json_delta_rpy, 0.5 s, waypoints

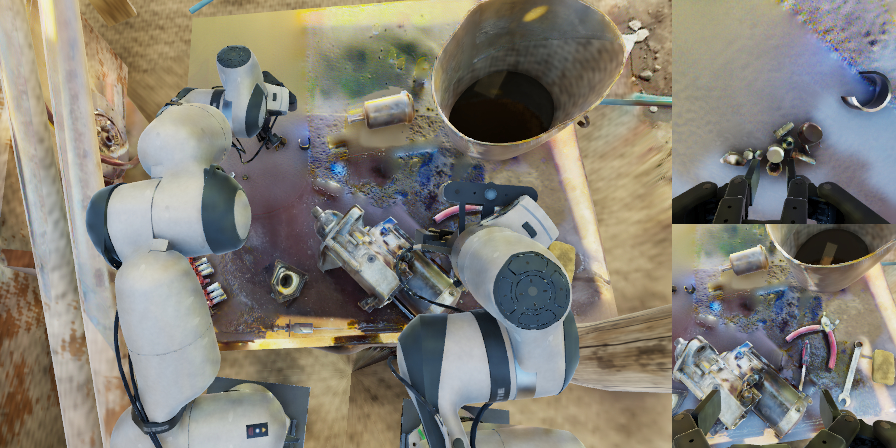R 343 -151 388, 44 1 -90, 1 -100 0, 89. L 683 293 15, 0 -1 -100, -64 -77 0, 29. Camera 94 3 1139, 32 6 -95, 11 -99 -3

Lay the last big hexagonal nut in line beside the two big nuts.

{"left": {"position": {"x": -1.4, "y": 1.0, "z": -0.8}, "rotation": {"roll": 0.3, "pitch": 0.0, "yaw": -0.1}, "grip": 0.00}}
